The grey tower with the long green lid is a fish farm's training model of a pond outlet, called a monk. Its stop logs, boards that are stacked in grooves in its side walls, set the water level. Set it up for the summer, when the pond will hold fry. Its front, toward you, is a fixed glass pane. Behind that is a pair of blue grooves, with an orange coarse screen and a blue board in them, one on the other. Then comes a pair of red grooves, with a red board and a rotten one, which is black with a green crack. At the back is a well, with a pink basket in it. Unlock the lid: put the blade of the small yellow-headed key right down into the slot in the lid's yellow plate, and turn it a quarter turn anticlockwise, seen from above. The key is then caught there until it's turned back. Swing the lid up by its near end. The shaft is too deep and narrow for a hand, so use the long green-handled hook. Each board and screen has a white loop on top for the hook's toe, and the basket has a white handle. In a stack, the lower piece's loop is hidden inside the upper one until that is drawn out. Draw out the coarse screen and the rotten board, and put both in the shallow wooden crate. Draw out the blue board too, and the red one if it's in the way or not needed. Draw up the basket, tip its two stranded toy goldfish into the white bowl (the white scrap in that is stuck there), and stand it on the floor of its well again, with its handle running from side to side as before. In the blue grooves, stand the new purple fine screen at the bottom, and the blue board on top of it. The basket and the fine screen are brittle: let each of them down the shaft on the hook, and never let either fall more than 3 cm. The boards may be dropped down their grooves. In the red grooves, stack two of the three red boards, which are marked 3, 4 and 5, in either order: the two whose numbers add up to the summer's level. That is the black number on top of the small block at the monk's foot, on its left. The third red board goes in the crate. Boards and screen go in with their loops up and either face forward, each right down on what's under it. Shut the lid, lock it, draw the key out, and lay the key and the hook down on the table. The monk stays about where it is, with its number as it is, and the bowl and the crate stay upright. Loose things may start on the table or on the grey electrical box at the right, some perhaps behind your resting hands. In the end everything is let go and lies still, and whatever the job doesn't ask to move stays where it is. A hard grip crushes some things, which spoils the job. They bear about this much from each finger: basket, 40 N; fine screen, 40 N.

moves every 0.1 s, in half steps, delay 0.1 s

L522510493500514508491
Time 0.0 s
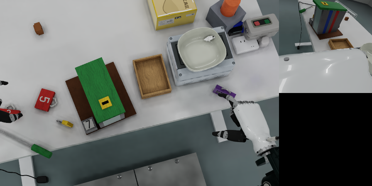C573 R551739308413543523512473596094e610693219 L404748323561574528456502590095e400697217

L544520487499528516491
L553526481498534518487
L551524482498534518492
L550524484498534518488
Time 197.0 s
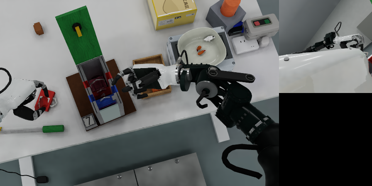C573 R484720323415453475447571546049e573692278 L433737319569572490515499599029e394677227

R498488483466494513500 L541456501496502462490
R498488483467494511500 L543458499496502462490
R498490481467492511495e492492508 L543458499496502462490
R500490482466494513495e492490508 L543458499494502460490
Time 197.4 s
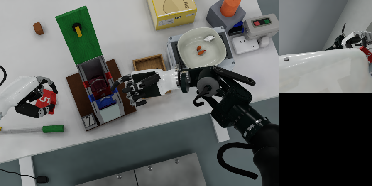C573 R484717319420442484440575528046e572693278 L441728319584553487516498599029e395679228

R501490496482498506500 L545458500496502460490
L545460500496502462490
L546458498494502460490
L546458498496502460490
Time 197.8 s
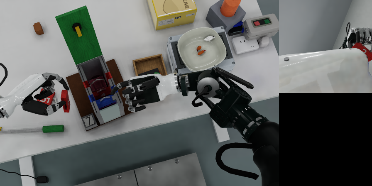C573 R484716318423437489436575518042e571692279 L450719319595526485517496598029e398683229

Re501480515 L546460498496502460490
Re500476516 L546458498494502460490
R503492507 L543462499496502464490
R502496502 L537468498496502471490e521536498
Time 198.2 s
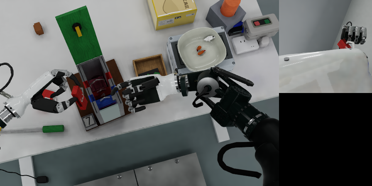C573 R484716318423438489437575518042e571689281 L459710319599498484516494599029e401688230

L531474497497502475490e519534498
L517488498499502485490
L515490497498502489490
Re497482512 L514484501499500487490
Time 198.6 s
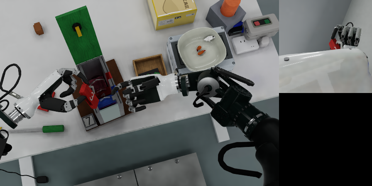C573 R484716318423437489437575518042e572689281 L464706319597483483517494598029e404693230

Re495482511 L516486500499500487490
R499494504 L513490499500502492490
L508490500500502492490
R500504498 L508488500500500492490e513518497
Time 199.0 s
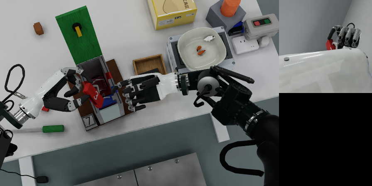C573 R484715318423437489436575518042e572687282 L467703318595475482517493598029e405695230

R500504498 L508490500499500494490e513520495
L509494498499500494490
Re496488507 L508494500499500494490
Re496488507 L506494499
